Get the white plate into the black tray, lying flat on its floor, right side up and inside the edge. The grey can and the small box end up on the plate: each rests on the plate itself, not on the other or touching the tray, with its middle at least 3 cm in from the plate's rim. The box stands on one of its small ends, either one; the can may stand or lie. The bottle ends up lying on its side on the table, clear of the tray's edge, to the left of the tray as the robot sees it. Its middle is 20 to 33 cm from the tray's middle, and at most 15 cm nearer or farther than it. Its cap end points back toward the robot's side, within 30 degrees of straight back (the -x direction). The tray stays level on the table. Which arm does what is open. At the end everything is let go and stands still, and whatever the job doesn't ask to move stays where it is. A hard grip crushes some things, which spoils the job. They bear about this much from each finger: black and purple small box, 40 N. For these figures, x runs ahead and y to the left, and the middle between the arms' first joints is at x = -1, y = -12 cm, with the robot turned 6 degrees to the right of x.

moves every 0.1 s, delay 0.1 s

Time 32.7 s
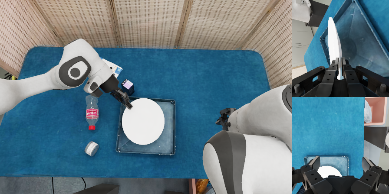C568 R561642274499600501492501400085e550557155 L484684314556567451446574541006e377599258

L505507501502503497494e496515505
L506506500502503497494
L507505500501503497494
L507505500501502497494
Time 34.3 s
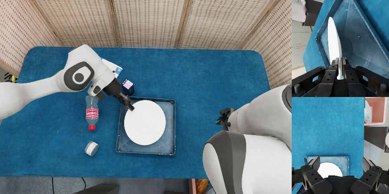C568 R561642274499600501492501400085e550557155 L486689314557567452449575543006e375607260

L499499498
hold
hold
hold
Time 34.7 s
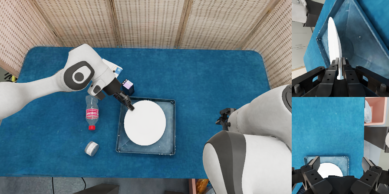C568 R561642274499600501492501400085e550557155 L486689314556566451450575543006e375607260

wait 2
L499512500503500504494
L498525500506499507494
L499524500506499507494
L502526498506498508494
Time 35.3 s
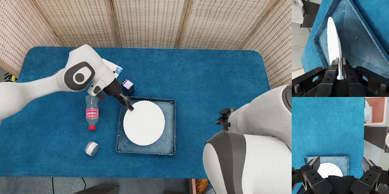C568 R561642274499600501492501400085e550557155 L485692315554569452448572546006e376607260

L502527497506498509494
L501523496505498509494
L500525496506497510494
L498528496506497511493
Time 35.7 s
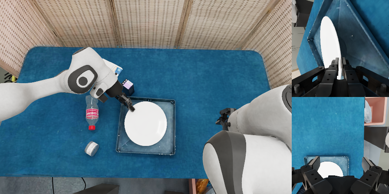C568 R561642274499600501492501400085e550557155 L486696315553572455447569549007e376608261

L497529496506497512493
L496526495505497511492
L495523495505498511492
L493522495505498511491
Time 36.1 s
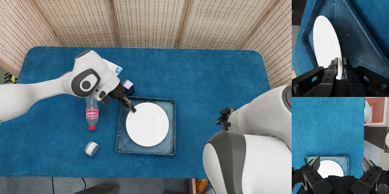C568 R561642274499600501492501400085e550557155 L487700315552574458445567550009e377608262

L492522495505498512491
L492523495506498512491
L491523495506498512490
L491520495505498511490
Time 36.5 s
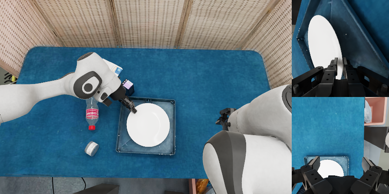C568 R561642274499600501492501400085e550557155 L487703315550577460443564552011e378608263

L491517495504498511490
L490514495504498510490
L490513495504498510490
L490513495503498510490
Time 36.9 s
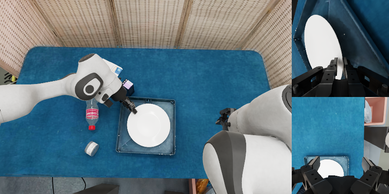C568 R561642274499600501492501400085e550557155 L487704315549578460442563552011e379607263

L490513495503498509490
L491511496503499508490
L490506498503500507490
L490501501502501506490
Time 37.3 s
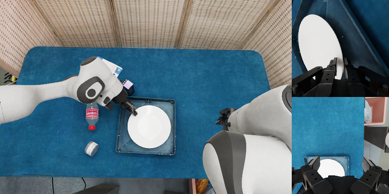C568 R561642274499600501492501400085e550557155 L487708313546580463438559551013e380605263

L491498502502501504490
L491498503
L493499503
L495499503
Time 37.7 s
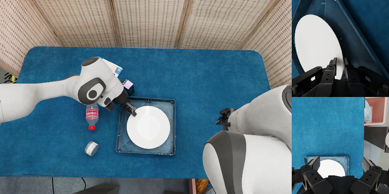C568 R561642274499600501492501400085e550557155 L486707313542583464436556553013e382601263

L496500503
L498500503
L498499503
L499499503
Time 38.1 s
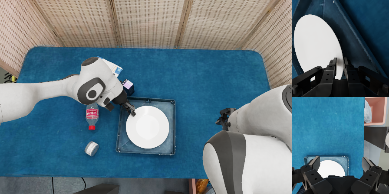C568 R561642274499600501492501400085e550557155 L485707313542583464436555553013e382600263

L499499502
L500499502
L501499502
L502499502
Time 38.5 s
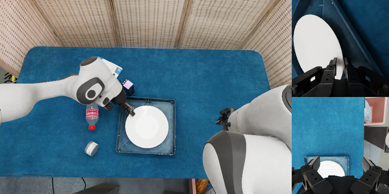C568 R561642274499600501492501400085e550557155 L484708314542583464436555553013e382600263

L503498501
L504499501
L504499501
L504499500
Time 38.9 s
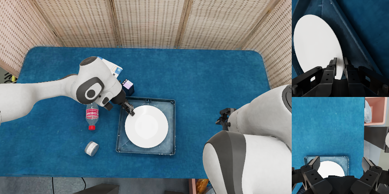C568 R561642274499600501492501400085e550557155 L484707314542583464436555553013e381601263

L504499500
L504499500
L504499500
L504499500
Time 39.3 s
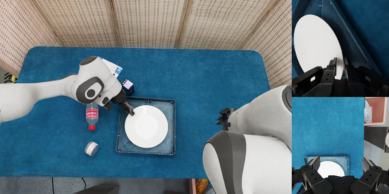C568 R561642274499600501492501400085e550557155 L484708314542583464436556553013e381601263

L504498499
L504498499
L504498499
L503499499
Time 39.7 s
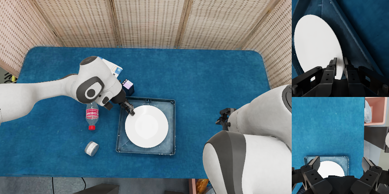C568 R561642274499600501492501400085e550557155 L484707314543583464437556554013e381602263

L502499499
hold
hold
hold
L501500499500499500514
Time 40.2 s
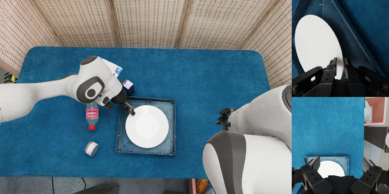C568 R561642274499600501492501400085e550557155 L485707314543583464437556554013e381602263

L501500499500499500512
L501500499500499500512
L501500499500499500509
hold
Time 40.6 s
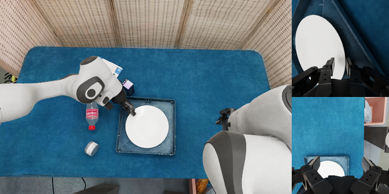C568 R561642274499600501492501400085e550557155 L485707314543583463437556554025e381602263

hold
hold
hold
hold
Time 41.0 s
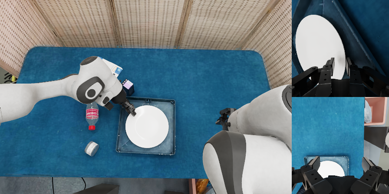C568 R561642274499600501492501400085e550557155 L485707314543583464437556553025e381602263

hold
hold
L490486507
L482473513
L469455516500500502500
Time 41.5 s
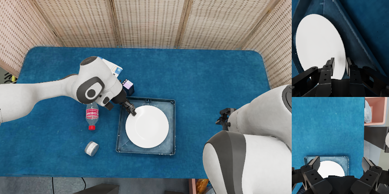C568 R561642274499600501492501400085e550557155 L485706315544583465437556553025e380601261

L458442517499501503500
L449438503500500510500
L445439489502499517500
L449454472502500521500e518425451
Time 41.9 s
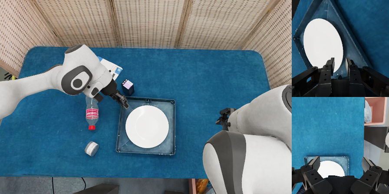C568 R561642274499600501492501400085e550557155 L471687320541585468432552552025e376593251

L456469459501499523500e524425450
L460482452500499523500
L470492460499500518500
L472499459499499517500
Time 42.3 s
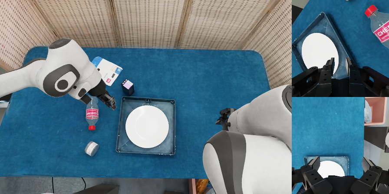C568 R561642274499600501492501400085e550557155 L462680311528592472425539553025e376581240

L473502457499498517500
L472504454500498517500
L476504463500499515500
L475508463501499516500
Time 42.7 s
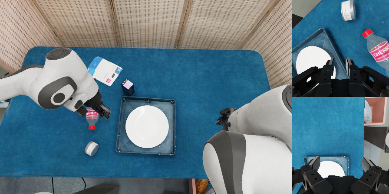C568 R561642274499600501492501400085e550557155 L456680300518594472419530551025e379573230

L474511463502499517500
L474512461503499518500
L478511467502499515500
L480511470502499514500
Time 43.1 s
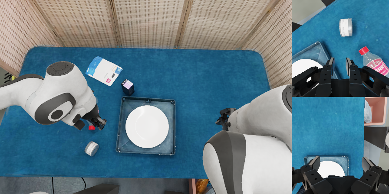C568 R561642274499600501492501400085e550557155 L450682289506597475415519549025e380568221

L481510475502499513500
L483509478502500512500
L484508481501500511500
L486508484500500509500
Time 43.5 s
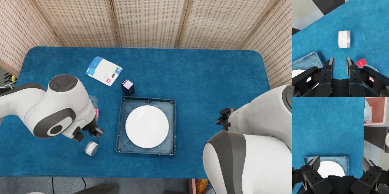C568 R561642274499600501492501400085e550557155 L447683283499597477413510549025e381566215

L486507487500500508500
L487506489500500508500
L487506490500500508500
L488505490500500508500
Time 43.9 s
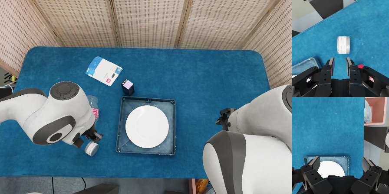C568 R561642274499600501492501400085e550557155 L445684279496597478412507548025e381565212

L488505490500501508500
L489505492499501507500
L490504494499501506500
L491503496499501505500
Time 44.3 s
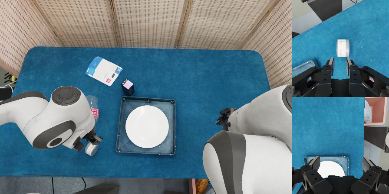C568 R561642274499600501492501400085e550557155 L444685277493597479412504547025e381565210

L491503498499501505500
L491503498499501505500
L492503498499501505500
L492502498499501505500
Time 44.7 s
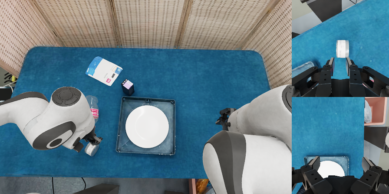C568 R561642274499600501492501400085e550557155 L444685277492597479412503548025e382565210

L494502498499500504500
L495501499499500503500
L498500500
hold
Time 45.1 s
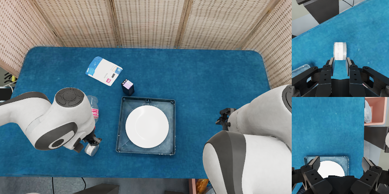C568 R561642274499600501492501400085e550557155 L442686277488597478412500548025e384563211

L501498501
L502498501
L502498501
L502498501
L502498501
L502498501
L502498500
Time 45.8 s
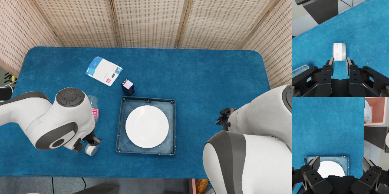C568 R561642274499600501492501400085e550557155 L441686277488597479412499548025e385563211

L502499500
L502499499
L503499499
L503499499
L501512496499500499540
L499525493499500499540
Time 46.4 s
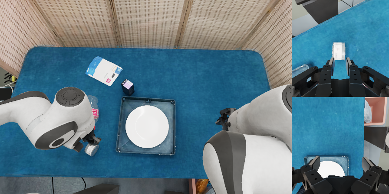C568 R561642274499600501492501400085e550557155 L441686277488597478412500548025e385563212

L498539490500500499540
L497546489501501500534
L495541492502502502521
L493536494502502503509e523490524
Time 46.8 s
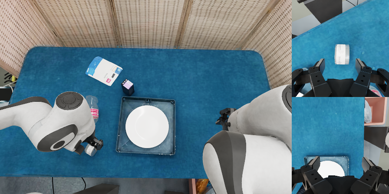C568 R561642274499600501492501400085e550557155 L442696273492597475411505546072e386563216

L492531498503502504500e523490523
L493528499503502504500
L494525499503502503500
L494518499503502503500
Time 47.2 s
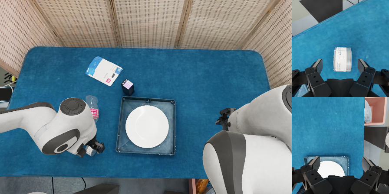C568 R561642274499600501492501400085e550557155 L441702272492596475411505546072e389562221

L493516500504502503500
L493515500504502503500
L494515499504502503500
L494516498504502503500
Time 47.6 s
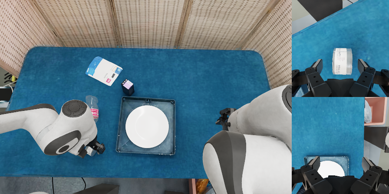C568 R561642274499600501492501400085e550557155 L441705272492596475411505546072e390562224

L494516498504502503500e512497512
L494514499504502503500e510498511
L495511500503502503500
L497507501503502502500
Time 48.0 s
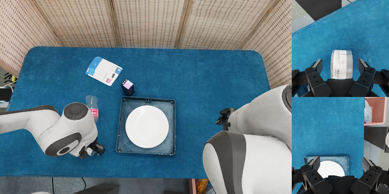C568 R561642274499600501492501400085e550557155 L440708271490596475411503546072e391562226

L497505502503502502500
L497504503504501502500
L496504503504501502500
L496504502503501501500
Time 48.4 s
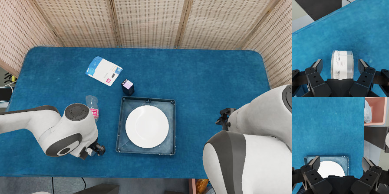C568 R561642274499600501492501400085e550557155 L440709272490597477412502547072e392562227

L497503500
L498502498
L499501498
hold
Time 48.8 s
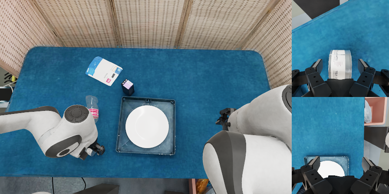C568 R561642274499600501492501400085e550557155 L439710271489597478412501547072e393561227

hold
hold
hold
hold
L501500501500500500460
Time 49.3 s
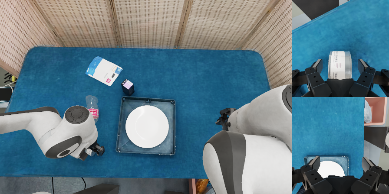C568 R561642274499600501492501400085e550557155 L439710271489597478412501548072e394561227

L501500501500500500460
L501500501500500500460
L501500501500500500460
L500500501500500500460
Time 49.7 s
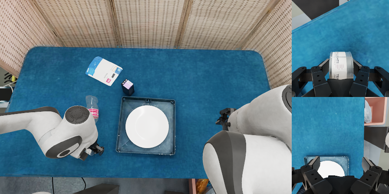C568 R561642274499600501492501400085e550557155 L439710271489597478412501548040e394561227

L500500501500500500460
L500500501500500500460
L500500501500500500460
hold
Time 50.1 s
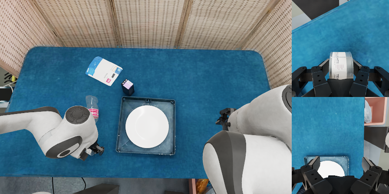C568 R561642274499600501492501400085e550557155 L439710271489597478412500548040e394561226

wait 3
L500483501
L500468501
L508450502
L517440501499499497490
L532451503500499494490
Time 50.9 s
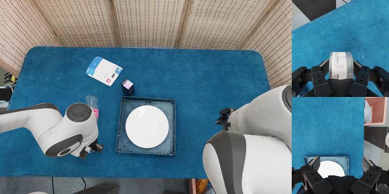C568 R561642274499600501492501400085e550557155 L441698274484597481413495548040e392560220

L542464507501499492490
L545476508501499492490
L546485508500499494490e497506520
L549489510501499495490e507502527
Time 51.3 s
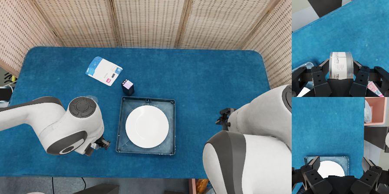C568 R561642274499600501492501400085e550557155 L453692277489598485413497549040e390561220

L552492511501499495490
L551494512501499495490
L548495514501498496490
L544497516502498498490
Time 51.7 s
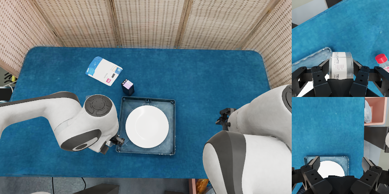C568 R561642274499600501492501400085e550557155 L468690280494599487413501549040e394561227

L543498519503498499490
L543498520503499500490
L542498520504499500490
L542498520504499500490
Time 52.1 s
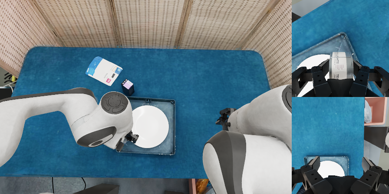C568 R561642274499600501492501400085e550557155 L482689284497600491413502549040e404559234

L542497520504498500490
L542497520504498500490
L542499520504498500490
L542500520504499499490e539500515
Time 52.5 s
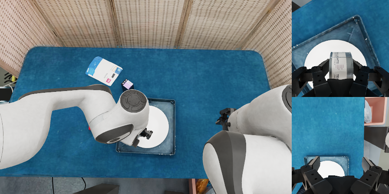C568 R561642274499600501492501400085e550557155 L496689289499600495413501549040e416558239

L539501518504499499490e533503515
L529500514503498499490
L518507510
L508513508
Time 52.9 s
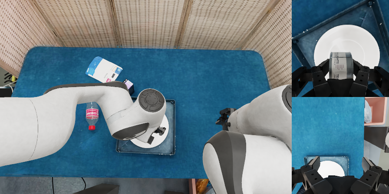C568 R561642274499600501492501400085e550557155 L507691293500600499412500548040e425559244

L503517506
L503517504
L505515502
L507513501
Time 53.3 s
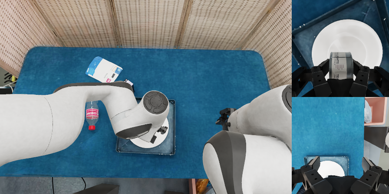C568 R561642274499600501492501400085e550557155 L507695294498600502412498548040e428560246

L508512500497500498490
L508513500497500497490
L508514500497500497490
L507513499496499497490
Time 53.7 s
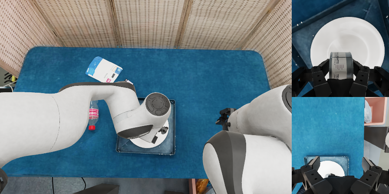C568 R561642274499600501492501400085e550557155 L508697295498600503412497548040e429561248

L506511498496499497490
L506508498496499497490
L505506499497500498490
L505505499497500498490
